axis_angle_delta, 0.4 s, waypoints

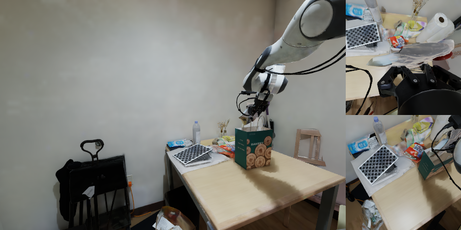R 500 -459 362, 36 -29 -88, -37 -91 15, 52. Camera 168 479 520, 80 -58 -15, -59 -81 -4

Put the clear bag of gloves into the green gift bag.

position: -0.4 -2.2 0.7; rotation: 0.33 -0.59 -0.74 1.3; gripper: 1.2
